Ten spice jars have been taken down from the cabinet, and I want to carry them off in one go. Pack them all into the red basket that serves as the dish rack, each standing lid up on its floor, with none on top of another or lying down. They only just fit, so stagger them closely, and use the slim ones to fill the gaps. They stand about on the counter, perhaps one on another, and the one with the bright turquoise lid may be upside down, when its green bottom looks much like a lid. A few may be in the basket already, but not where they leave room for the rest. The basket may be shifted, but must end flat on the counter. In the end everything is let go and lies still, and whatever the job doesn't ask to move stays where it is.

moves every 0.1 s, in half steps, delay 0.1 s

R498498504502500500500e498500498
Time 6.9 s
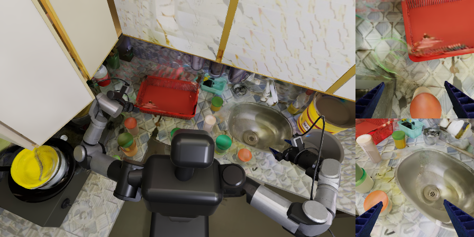C562 R639766355462558572590504544104e620703259 L435769413515583553595502469103e399747335

R497490512510502500500e496504490
R491480524522506499500e489506481
R490472533530510499500e485510473
R490466535534516500500e480514467
R496462534536522500500e476518463
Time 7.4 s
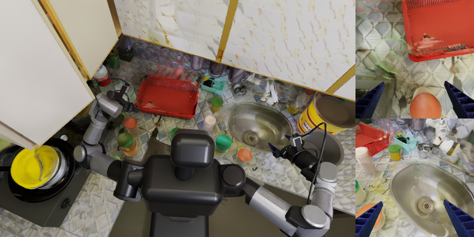C562 R638760361468544584592495538104e618705255 L435769413515583553595502469103e399747335

R501466528534526500500e472520459
R505472520530532503500e470524459
R508486508524536505500e466528458
R506502498516538507500e464530460
R502520490506536510500e462530462
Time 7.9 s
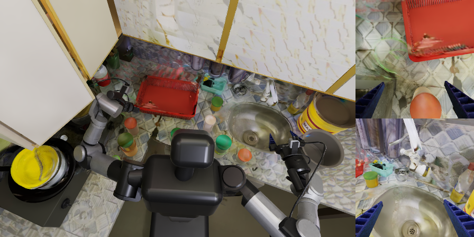C562 R641753366499517599599489503104e609711244 L435769413515583553595502469103e399747335

R487536485499532512500e464530466
R475546481495526514500e464530470
R461552480491518518500e467530474
R455550482487514517500e469526477
R453540486489508513500e475520483
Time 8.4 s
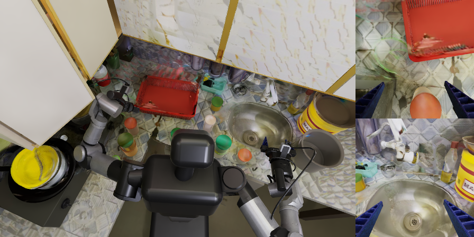C562 R636764361518524595598499481104e601718237 L435769413515583553595502469103e399747335

R458528492492504510500e481514489
R474518495494502506500e490510492
R488506499e496506496
hold
hold
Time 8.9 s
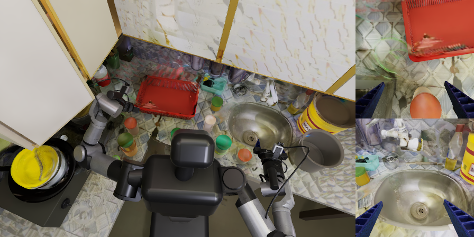C562 R629770359519530593598504478104e598721234 L435769413515583553595502469103e399747335

hold
hold
R504500500e500502500
R514502497498504498500e498508498
R530506493496508494500e496520496
R540508490494510490500e492532496
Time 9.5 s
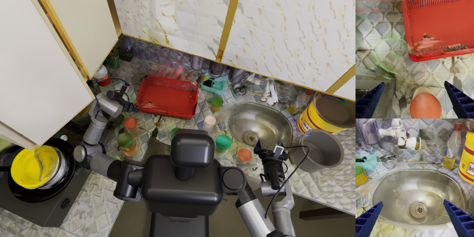C562 R631770359521531592597503476104e597723234 L435769413515583553595502469103e399747335

R545514486490512491500e490540496
R545518482488512491500e488548497
R539524478486510493500e486556499
R527532477484508497500e484562503
R511540479482502501500e484566507
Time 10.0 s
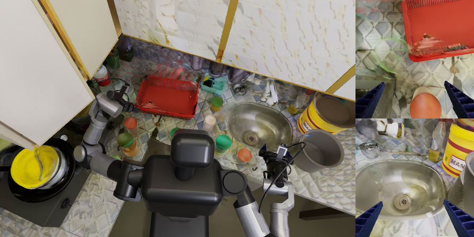C562 R641777354532541585594492468104e594735234 L435769413515583553595502469103e399747335

R493544482482494505500e483570511
R475542487482488507500e481572517
R456540494484480509500e481570521
R438534501491472510500e481568525
R428528506494468510500e479564527
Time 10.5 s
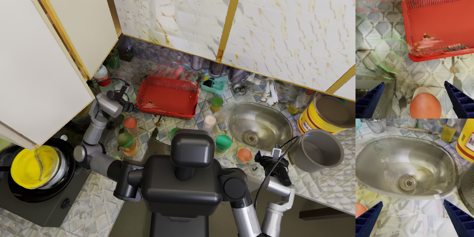C562 R632790350516557580599493485104e589754238 L435769413515583553595502469103e399747335

R420518508496466508500e481560529
R416508508500464508500e481554531
R418500508504464508500e481548529
R430496505506466506500e485540527
R442494505508472504500e487530523
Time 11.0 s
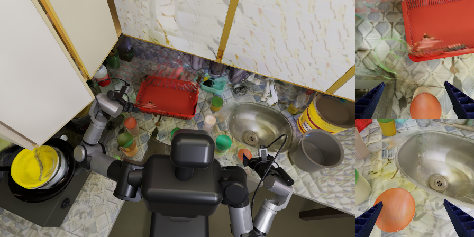C562 R609792352484557581598500520104e584767245 L435769413515583553595502469103e399747335

R458494502506480502500e489522517
R476496501504490502500e494512510
R494496500e498504504
hold
hold
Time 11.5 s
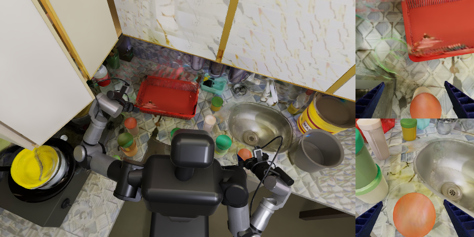C562 R603791352475554581596500529104e582771248 L435769413515583553595502469103e399747335

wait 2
R502508500
R500516502
R500518502
R500514502e505484486
R502514502e509478482
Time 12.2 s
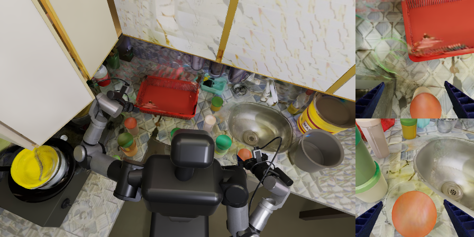C562 R603794353476553581596500529104e581771248 L435769413515583553595502469103e399747335

R500512496
R500510498
R500510500
R502510500e508484490
R502510500e511480485
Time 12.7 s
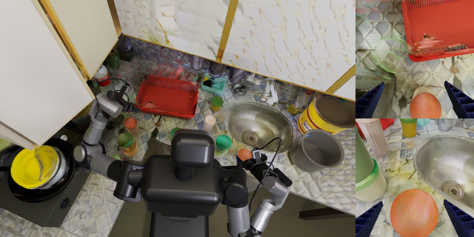C562 R603796353476553581596500529104e582769245 L435769413515583553595502469103e399747335

R500512496
R500510498
R502508500
R502510500e508486492
R502510500e509484490
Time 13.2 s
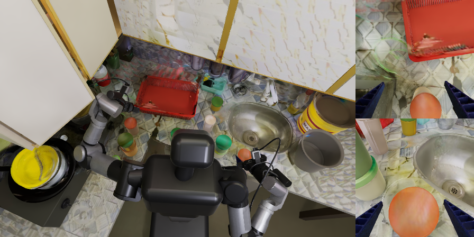C562 R603798352475554581596500529104e582767244 L435769413515583553595502469103e399747335

R500512496
R500510500
R500508500
R502508500
R502506500e508488494
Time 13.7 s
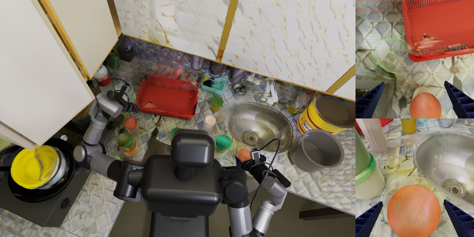C562 R603800352475554581596501529104e583765243 L435769413515583553595502469103e399747335

Re510488494
hold
hold
hold
R500500500500500500460
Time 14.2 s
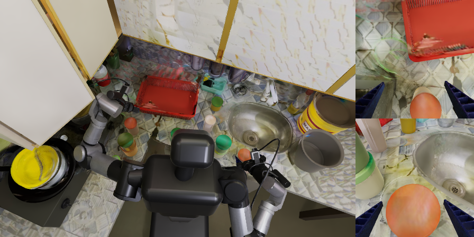C562 R603801352476554581596500529104e584764242 L435769413515583553595502469103e399747335

R500500500500500500460
R500500500500500500460
R500500500500500500460
R500500500500500500460
R500500500500500500460
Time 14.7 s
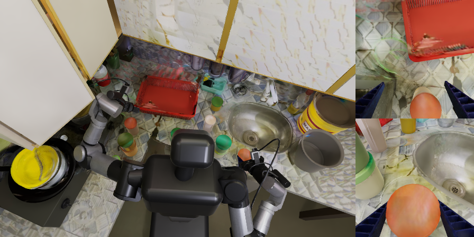C562 R603801352476554581596500529079e584764242 L435769413515583553595502469103e399747335

R500488500
R500476500
R500470500
R500470500
R500470500
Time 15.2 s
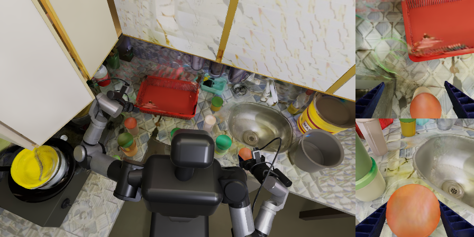C562 R603796352476554581596501529079e585762241 L435769413515583553595502469103e399747335

R500470500
R498470500
R498470500
R500480500
R500480500
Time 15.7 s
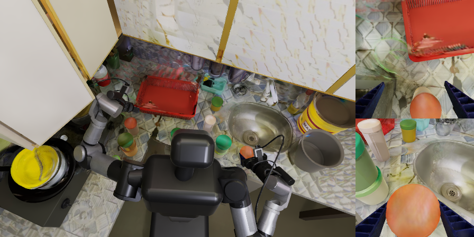C562 R603789352476554581596501529079e588759240 L435769413515583553595502469103e399747335

R498474500
R500470500
R500470500
R500470500
R498470500
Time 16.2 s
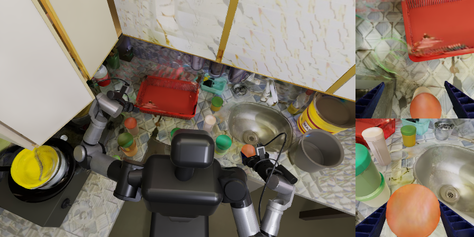C562 R603783352475554581596501529079e591757240 L435769413515583553595502469103e399747335

R500472500
R500472498
R500482498
R500486500
R498484500
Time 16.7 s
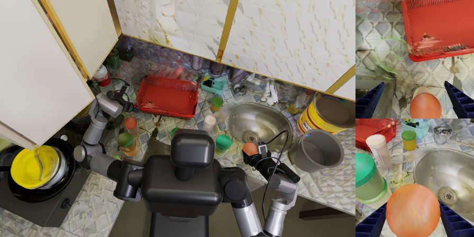C562 R604776352476554581596501529079e594754240 L435769413515583553595502469103e399747335

R498490500
hold
hold
hold
R498498504e506500504
R495498514502498502490e511508511
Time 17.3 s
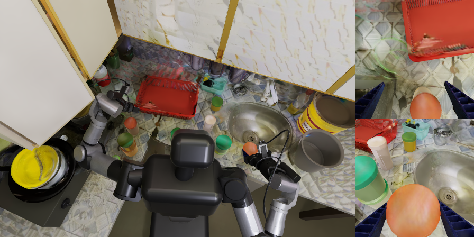C562 R603775352475554581596501529079e595754241 L435769413515583553595502469103e399747335

R487498529506494506490e519520521
R482496543508494510490e526530533
R477492557511494513490e530538545
R467490570511490515490e537542558
R458488578511488515490e541544570
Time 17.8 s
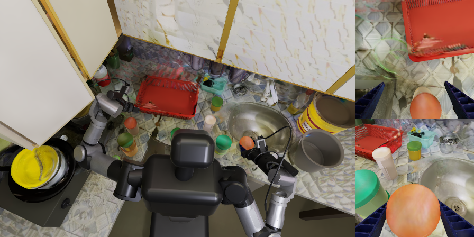C562 R598774362467547582594506534079e600760248 L435769413515583553595502469103e399747335

R450482585513486515490e540544580
R440476591513482513490e541540592
R432472593511480513490e541534604
R424468594511480511490e537526610
R422464592508480508490e534516614
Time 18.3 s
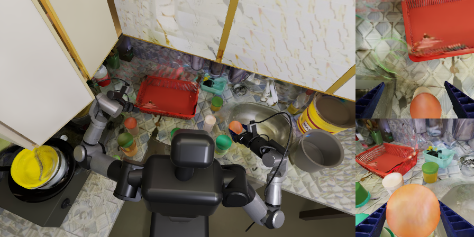C562 R582768387448533579585515550079e612769274 L435769413515583553595502469103e399747335

R416460588508480504490e530504619
R416456584508482498490e526492619
R416456578508482496490e520482617
R419452572508484492490e516470613
R427454568508488490490e511460608
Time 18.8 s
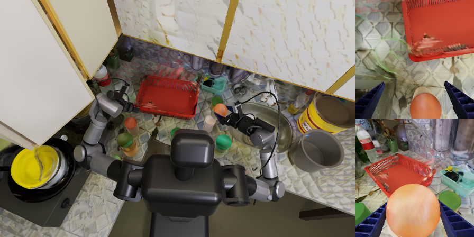C562 R560758408437530572577510563079e618766303 L435769413515583553595502469103e399747335

R435452563509490488490e507454598
R445454557507492486490e504448588
R453452552509496484490e502444578
R462454550509498486490e499444566
R470456544509500486490e499446554
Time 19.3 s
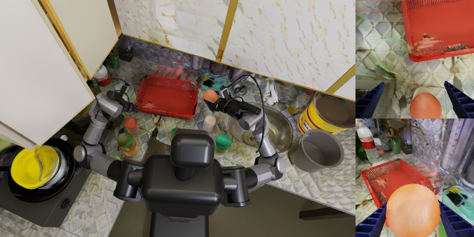C562 R547747423437533570573496568079e620754325 L435769413515583553595502469103e399747335

R480460539509502488490e498450544
R483462531509502490490e498456534
R493470526508502490490e497464526
R495474518506502494490e497474518
R499484512e498484510
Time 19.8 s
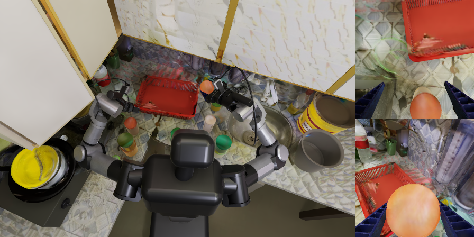C562 R543739430441534573574485566079e619744334 L435769413515583553595502469103e399747335

R498492506e498492504
R500496504
R500496502
R500496502
R500496502
R500496502
hold
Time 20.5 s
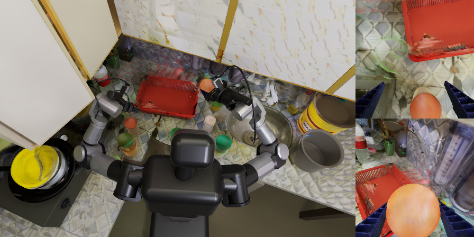C562 R543738431442534574574484566079e619743335 L435769413515583553595502469103e399747335

hold
R496502504e496500504
R487514517492504506490e489502515
R472532533483508515490e474504531
R452552546475510517490e458506546
R437568553469512518490e445504557
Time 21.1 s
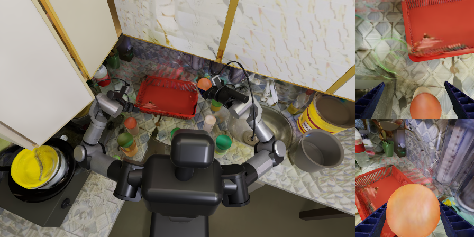C562 R539742436443536573577495563079e615743339 L435769413515583553595502469103e399747335

R419582554465514518490e431498563
R406594553463516512490e419490566
R402602547464518504490e407482567
R406600543470520497490e401474561
R416594540477522489490e394466553
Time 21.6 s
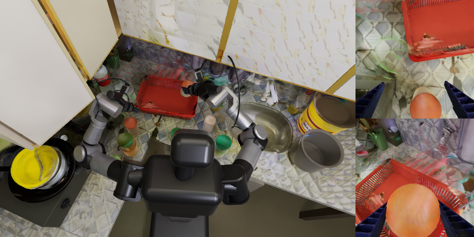C562 R517766449449553568586523547079e595740355 L435769413515583553595502469103e399747335

R434576541485524483490e392460543
R452552542495526480490e393456531
R474526547507526478490e401456519
R488502549513524477490e408460510
R496480548517522481490e420464502
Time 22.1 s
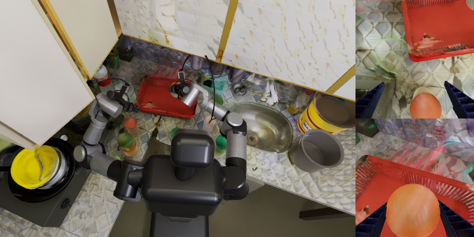C562 R503780462477562575597510521079e567730364 L435769413515583553595502469103e399747335

R500464544519518485490e436470497
R504464534517512489490e454478496
R501476520512508493490e474486497
R500492506506502496490e488494499
hold
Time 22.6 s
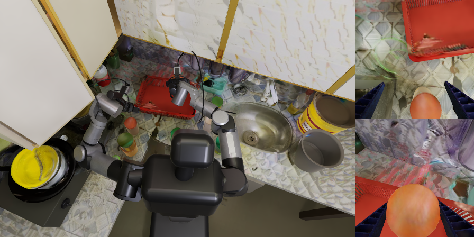C562 R503774469490554583599501512079e555724364 L435769413515583553595502469103e399747335

hold
hold
hold
R502510502
R502522502
R502526500
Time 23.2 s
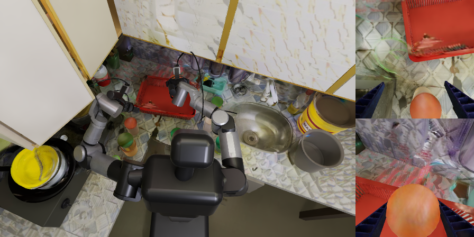C562 R504775469490553584599500512079e555725364 L435769413515583553595502469103e399747335

R498528498
R500530500
R502536498
R500534498
R498532498
